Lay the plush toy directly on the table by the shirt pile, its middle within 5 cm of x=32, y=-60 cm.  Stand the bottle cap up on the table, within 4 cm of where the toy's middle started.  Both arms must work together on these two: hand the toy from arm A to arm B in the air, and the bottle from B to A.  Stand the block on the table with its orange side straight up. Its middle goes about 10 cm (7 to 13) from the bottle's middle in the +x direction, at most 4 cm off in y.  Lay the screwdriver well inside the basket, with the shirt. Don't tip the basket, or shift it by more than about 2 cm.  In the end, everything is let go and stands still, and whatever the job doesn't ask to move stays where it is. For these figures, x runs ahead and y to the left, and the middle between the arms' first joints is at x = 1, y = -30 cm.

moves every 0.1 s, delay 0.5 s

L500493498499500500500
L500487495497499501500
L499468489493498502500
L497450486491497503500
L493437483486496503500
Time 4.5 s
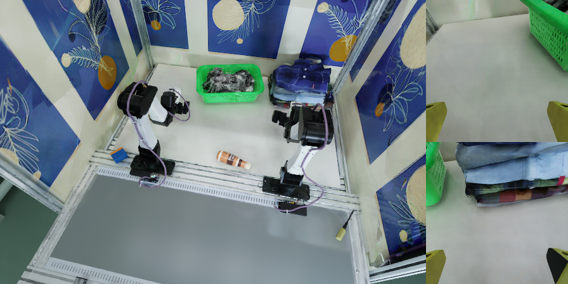C553 R593720462510546588598513483093 L451720489511539591598513483093

L487440477479495505500
L475456469470494505500
L465467463464493506500
L452478462461493503500
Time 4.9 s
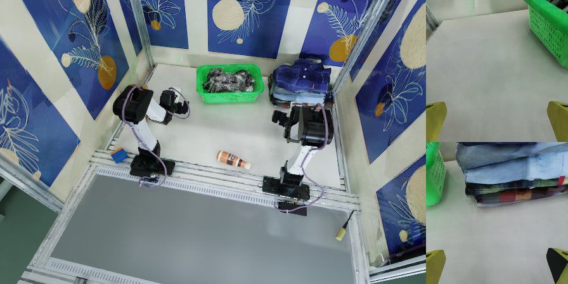C553 R593720462510546588598513483093 L451712487511542590598513482093

L445481462460494499500
L445495466462496496500
L451506469463500494500
L469514472470504493500
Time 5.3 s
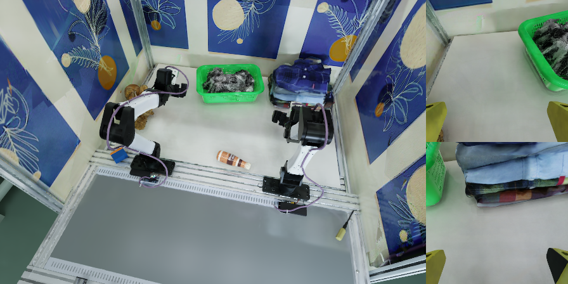C553 R593720462510546588598513483093 L447687485506553584598513486093

L483510477478506493500
L498505482487507495500
L505500488493506496500
L506497493497505497500
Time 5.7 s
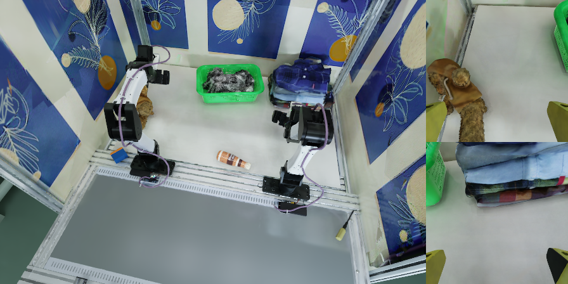C553 R593720462510546588598513483093 L425677480497576565600507497093

L504496496498504498500
L503495497499503499500
L502495498499503499500
L501496499
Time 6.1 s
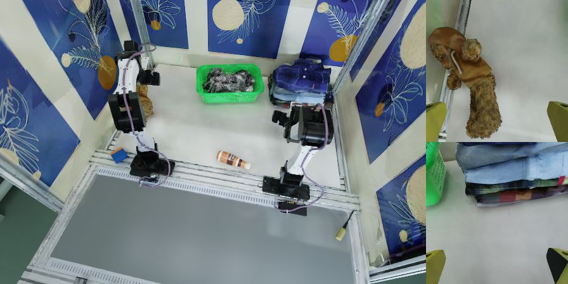C553 R593720462510546588598513483093 L420681476501586551600501495093

L501498499
hold
hold
hold
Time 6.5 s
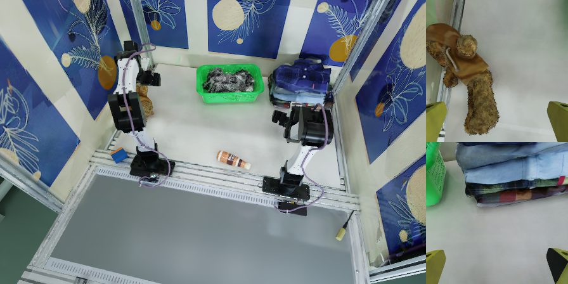C553 R593720462510546588598513483093 L421680475503587550600500493093

hold
hold
L498505499499499502500
L496511497497498503500
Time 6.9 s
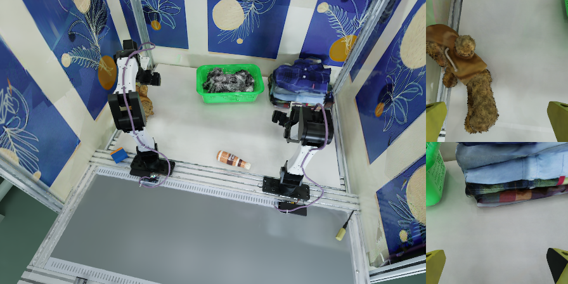C553 R593720462510546588598513483093 L421680474505587549600499491093

L491525492492497507500
L487539487487495511500
L486541487487495511500
L485545487486495513500
L483544488488494514500
L484542490489494514500
L483544495491495512500
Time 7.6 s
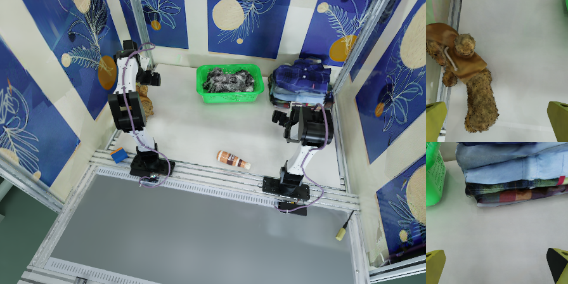C553 R593720462510546588598513483093 L420683473503589546600501493093

L483542501495495511500
L485540503497496509500
L486534506499496508500
L488527508501497506500
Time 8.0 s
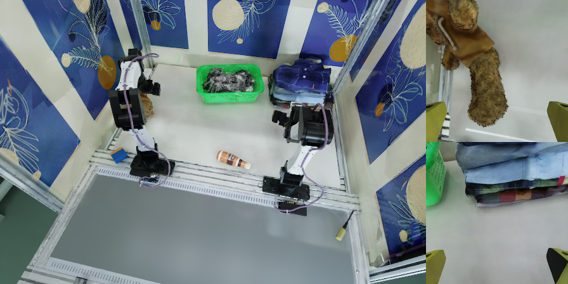C553 R593720462510546588598513483093 L417696468493595531599509494093

L489523508502497505500
L490521506501497505500
L491520504501497505500
L491518502500497505500
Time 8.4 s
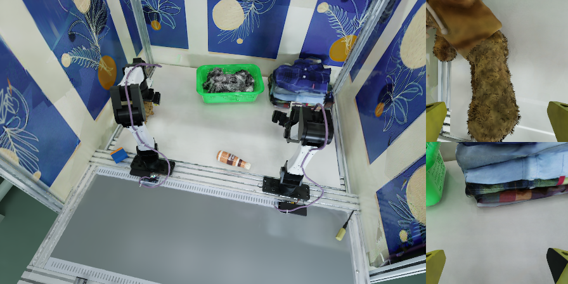C553 R593720462510546588598513483093 L415707468488596524599514495093

L491517500500497504500
L491516500500497504500
L491516499500498504500
L491516498499498504500
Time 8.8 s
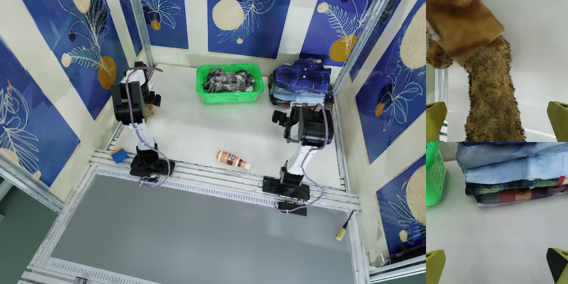C553 R593720462510546588598513483093 L414712471487596526599515495093

L492514498499498504500
L493511497499498504500
L493510496499498504500
L493509495499498504500
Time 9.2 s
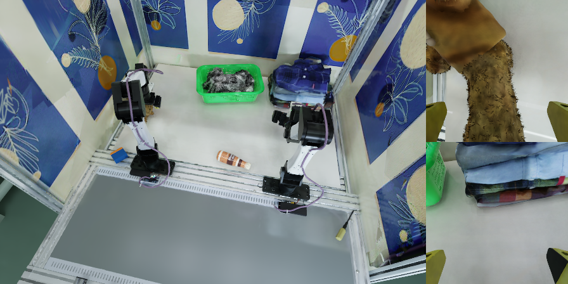C553 R593720462510546588598513483093 L413714472487596527599515496093

L493509494498498504500
L493509494498498504500
L494507495498498503500
L495504497
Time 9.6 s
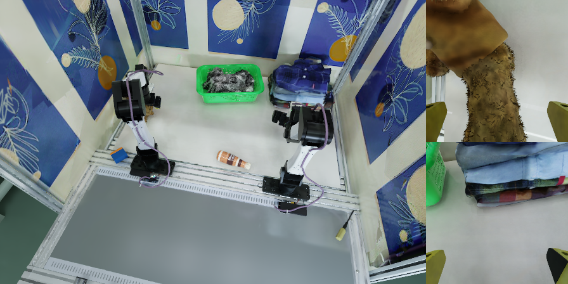C553 R593720462510546588598513483093 L413716473487595527599515496093

L497502499
hold
hold
hold
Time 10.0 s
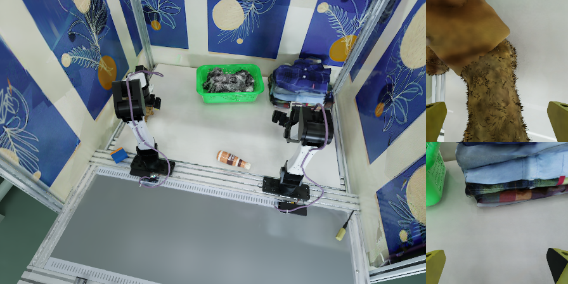C553 R593720462510546588598513483093 L412717472485595526599517496093

hold
L501500500500500500460
L501500500500500500460
L501500500500500500460
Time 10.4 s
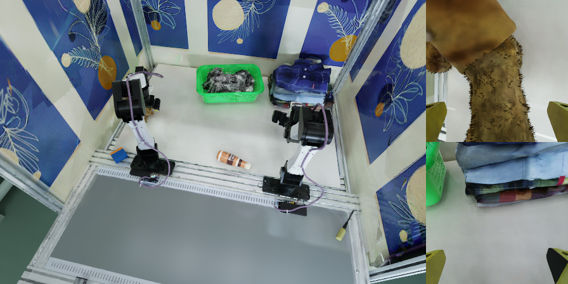C553 R593720462510546588598513483093 L411718471483595525598518497093

L501500500500500500460
L501500500500500500460
L501500500500500500460
L501500500500500500461
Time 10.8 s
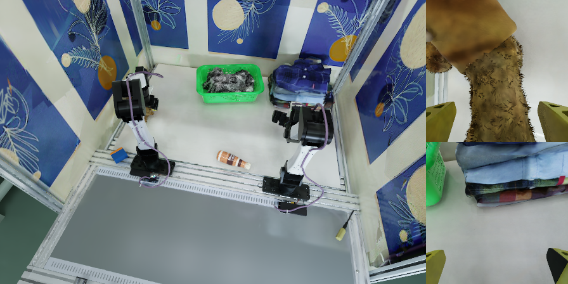C553 R593720462510546588598513483093 L411718471483595525598519497054

L501500500500500500461
R499496497500499499500 L502494499
R498492494500497499500 L503487499500501500490
R495481487501494497500 L506472495500506500490
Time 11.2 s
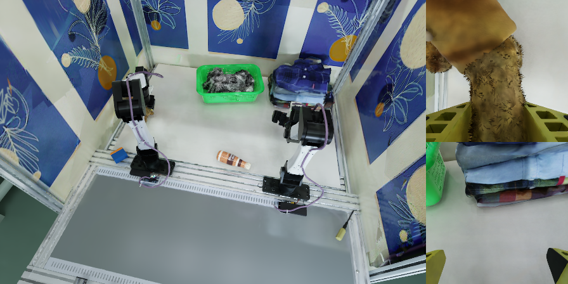C553 R593720462510546588598513483093 L411718471483595525598519497040

R492470480502490495500 L510456492499511500490
R487461475502486493500 L516443488499521499490
R482462471500483492500 L523434487501530499490
R476468467497481492500 L530436485501537498490
R472473466495480492500 L536442482500541498490
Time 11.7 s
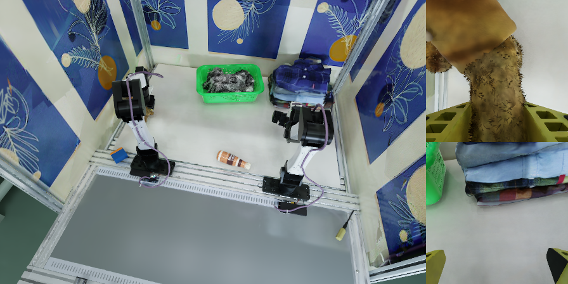C553 R593719461509546588598513483093 L411718471483595525598519497040

R468473467496479492490 L542451480499543497490
R466469469497479491490 L546456480499544497490
R462466471499479491486 L550460481500544496490
R459466471499479491492 L552461482501543496490
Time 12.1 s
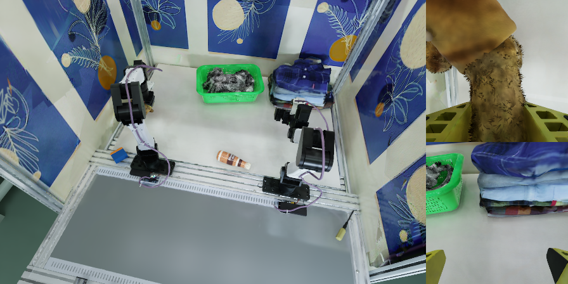C553 R590703454502538592600506496093 L414704467486596524596519478040

R454469471500479491495 L555465483502542496490
R453470471500480492500 L558467483502542495490
R454472473501481492500 L560471484503541494490
R456472475502483492500 L562474485503541494490
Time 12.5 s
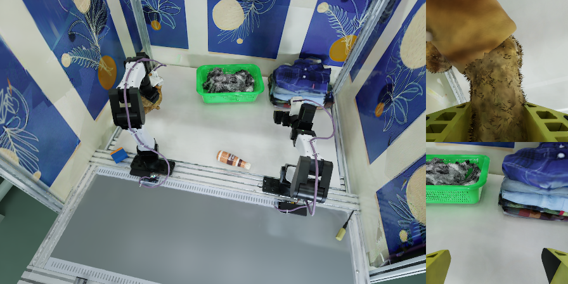C553 R583693444489539592599498512079 L425695463496597523580516442040

R458474477503486491500 L564479487502540494490
R460474479505489491500 L567482488501540494490
R466475483506492492500 L569487491500540493490
R472475487506495493500 L571489491500539493490
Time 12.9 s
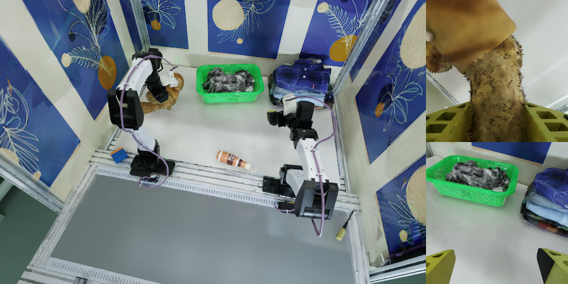C553 R567683436471538588593491535075 L441689460506598520550514415040

R484477493506499495500 L573490491501539492490
R492481498505502496500 L575489492502539491490
R501486502504504498500 L578489494502540490490
R504488503503504499500 L581489496502540489490
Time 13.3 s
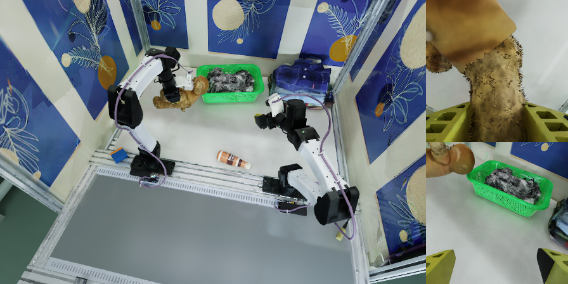C553 R549677428454538580582484555075 L460687458514598516514514402040

R505487502503504500500 L579490497502538488490
R504487502503503500500 L575490495502536488490
R503487501503503500500 L558488494501529488490
R502487501502502500500 L545486494501523489490
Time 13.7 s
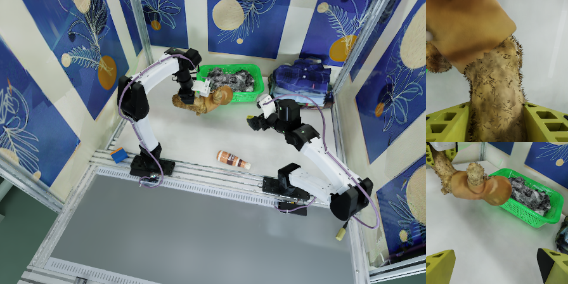C553 R543675426452538579578478558075 L480689455518598506477511403040

R502488501 L528484494500516490490
R502493501 L520483494500511491490
L515484492499508492490
R501502500 L513485492498507492490
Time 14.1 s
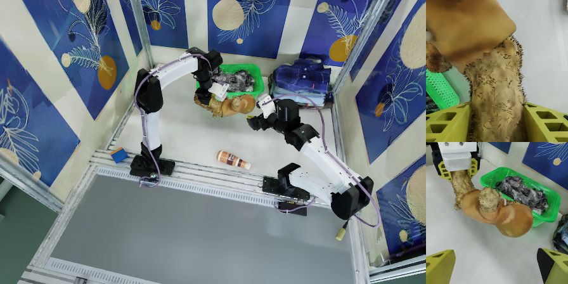C553 R544674426454537580579477556075 L501692456522597500447512416040

L513485492498506492490
L513485492498506492490
L511487492498504493490
L507492492498503496490
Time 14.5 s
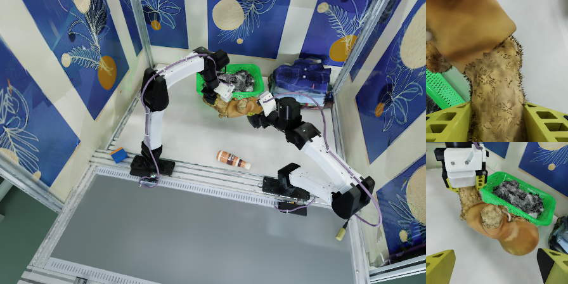C553 R544671426455536582580476555075 L505692457524597500440514421040

L503496494498502498490
L500498497
L499499499
hold
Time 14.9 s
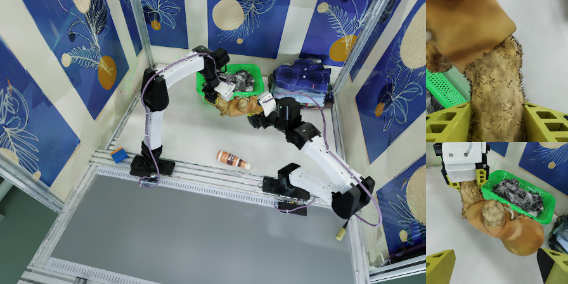C553 R544671426455536582580476555075 L507689457529596499438518423040

L498500500
hold
hold
hold
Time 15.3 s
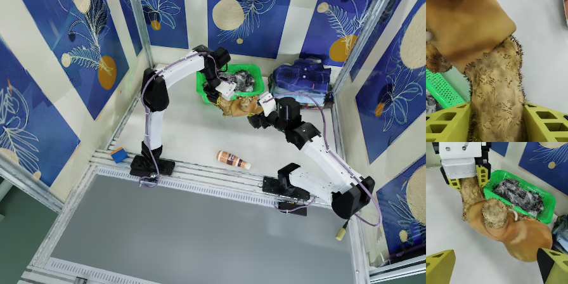C553 R544671426455536582580476555075 L509688455531595497437518425040

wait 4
R497501504
R496503508
R491507518501498501500
R486508527502497502500
R483509531503497502500
R480510529503496502500
R482508523504495502500
R487503516505496502500
R490501513505496502500
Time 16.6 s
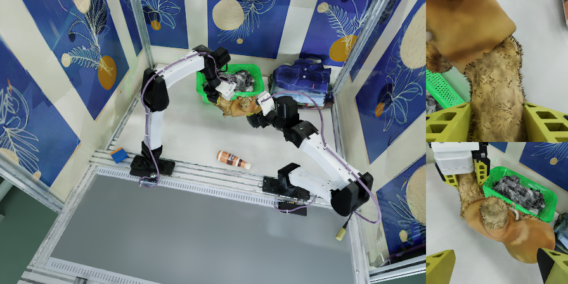C553 R543674431456539581581477554075 L509688455531595497437518425040

R490502511505497502500
R491505510503497501500
R492506508503497500500
R492506507502497500500
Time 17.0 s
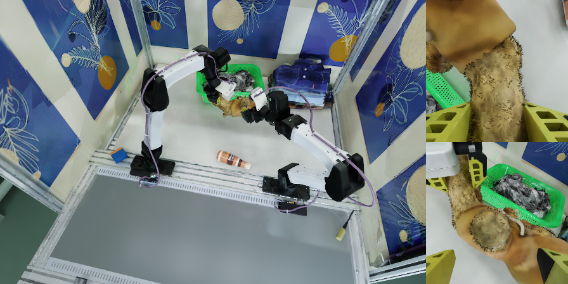C553 R538678439455541580580478556075 L509688455531595497437518425040

R493505505502497500500
R493504505502497500500
R493503505503497500500
R493502504503497501500
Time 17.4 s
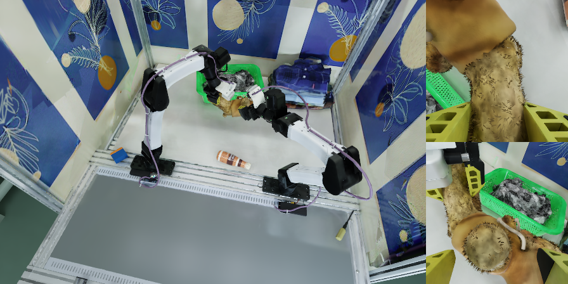C553 R536679443455539580580478556075 L509688455531595497437518425040

R494501502503497501500
R496500500503497500500
R497500499502497500500
R497501499502497500500
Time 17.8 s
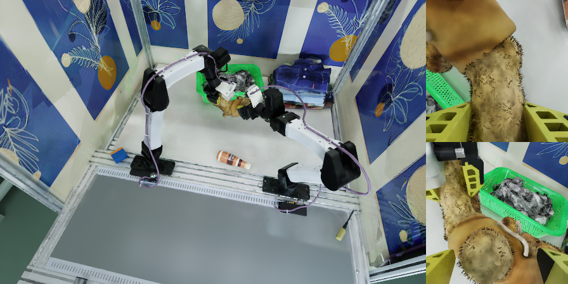C553 R535680445455539580580478556075 L509688455531595497437518425040

R497502499
R498504499
R500504499
R500503500
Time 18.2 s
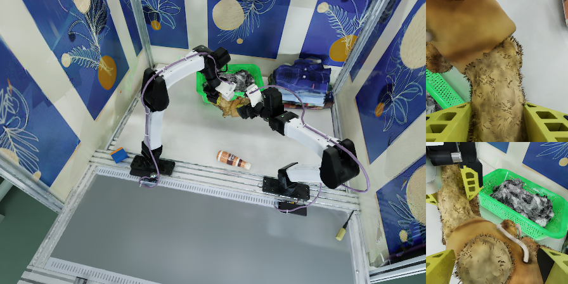C553 R534680446454538580580478556075 L509688455531595497437518424040

R500501500
hold
hold
hold
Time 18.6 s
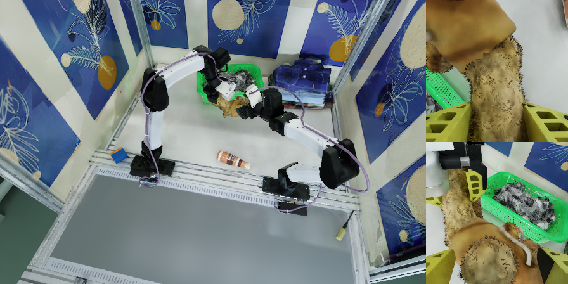C553 R533680446452537580578477558075 L509688455531595497437518424040

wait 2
R501501500500501500460
R501501500500501500460
R501501500500501500460
R501500501500501500462
R502500501500501500468
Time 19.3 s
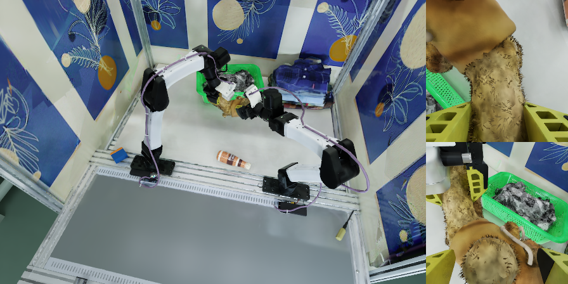C553 R533680446452536580578477558075 L509688455531595497437518425040

R502500501500501500468
R501500500500501500468
L500500501500500500540
L500500500500500500540
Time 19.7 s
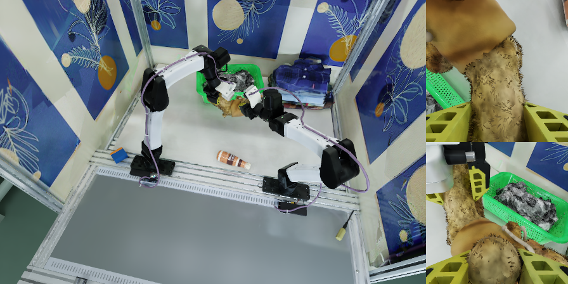C553 R533680445451536579578477558033 L509688455531595497437518424040

L500500500500500500538
R501495501 L501501500500500500507
R500492502 L501503501
R499492501 L501503501
R499492501 L500503501
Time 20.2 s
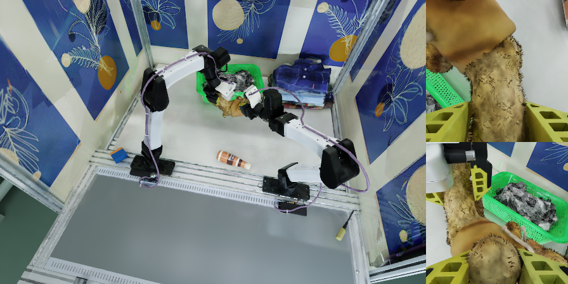C553 R533681445452537579578477558033 L509688455531595497437518424076

R499493501 L500503500
R502495501 L498497500
R503498501 L497492500
R511505499 L488481500498498501500
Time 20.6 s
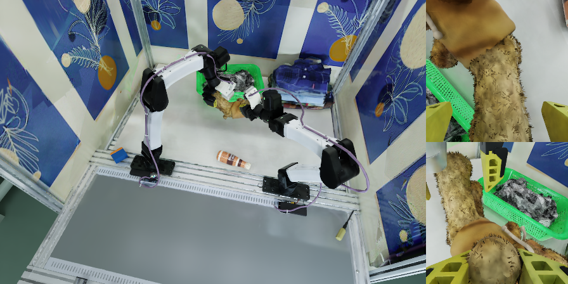C553 R534682445452538579578477558033 L509687455532595497437519424082

R518512497501501501490 L479470499497496501500
R533515492501504501490 L458472497493487501500
R540510488502505501490 L440479493488479502500
R551505484504508501490 L424490486484470503500
R557507481502509499490 L418497482481464503500
R559517476500511498490 L418506480481459504500
R558525472497511498490 L422510481481457504500
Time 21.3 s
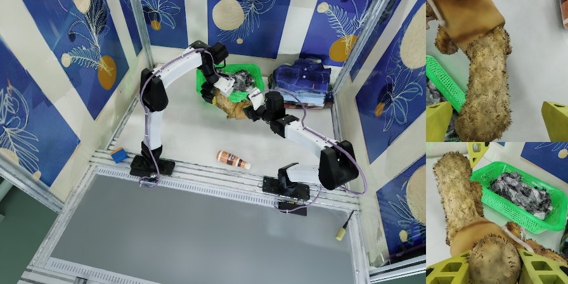C553 R540686446457540581581478554033 L506682456532595498439519423082

R552533469496510499490 L425513480483455505500
R548535468496509500490 L426513479484453505500
R540537468497508500490 L428515476485451505500
R533537468497506500490 L428516474486450506500
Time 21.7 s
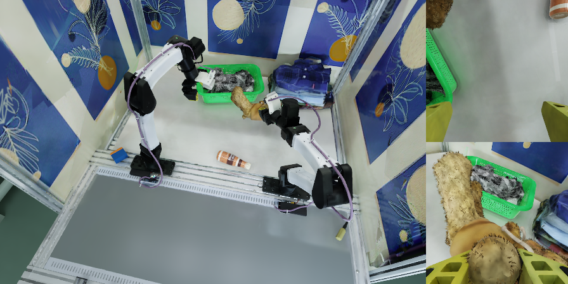C553 R564686443475534591591477534032 L478678455530595498471507405082

R518536474498501501490 L430518471486449508507
R508535481499498501490 L431519470486449509507
R494532491499493501490 L434521467486448509506
R486528497500490501490 L436522464486448509500
